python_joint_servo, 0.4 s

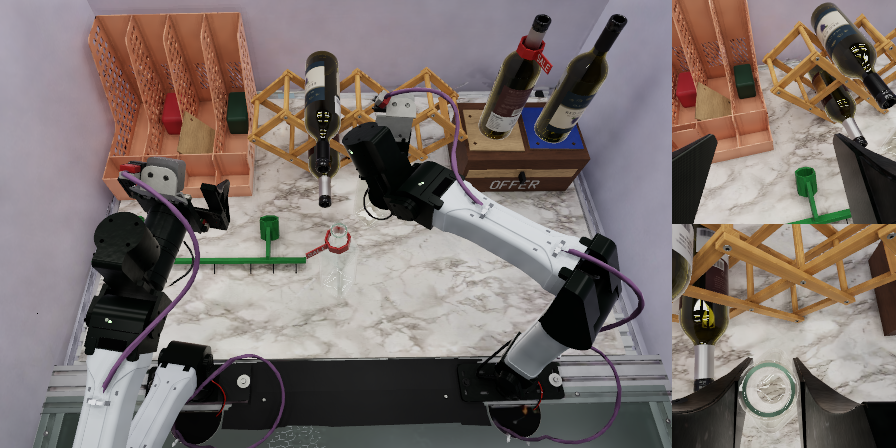R joints 48 93 86 -28 47 29, 367 -49 251, 91 -5 -41, -7 -100 -1, 29. L joints -10 31 48 -17 3 0, 250 256 339, 98 -20 0, -20 -98 0, 86. Camera -170 42 941, 49 -1 -87, -1 -100 0
right.servo_j([0.845, 1.632, 1.492, -0.494, 0.821, 0.508])
right.gripper.move(0.029)
left.servo_j([-0.181, 0.542, 0.842, -0.299, 0.048, -0.008])
left.gripper.move(0.086)

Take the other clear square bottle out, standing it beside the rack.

right.servo_j([0.845, 1.620, 1.372, -0.381, 0.817, 0.491])
right.gripper.move(0.000)
